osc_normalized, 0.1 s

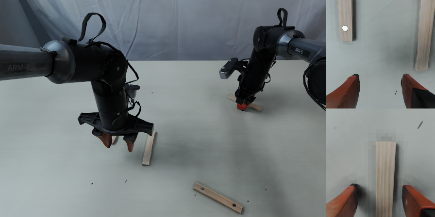R 492 -256 13, 4 0 -100, 79 -61 3, 44. L 298 105 63, -3 2 -100, -19 -98 -2, 44. Camera -12 -2 497, 70 1 -71, 0 -100 -1

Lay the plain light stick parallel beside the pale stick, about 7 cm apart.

[-0.006, 0.009, 0.022, 0.008, 0.017, -0.002, 0.11, 0.000, 0.000, 0.000, 0.000, 0.000, 0.000, 0.11]
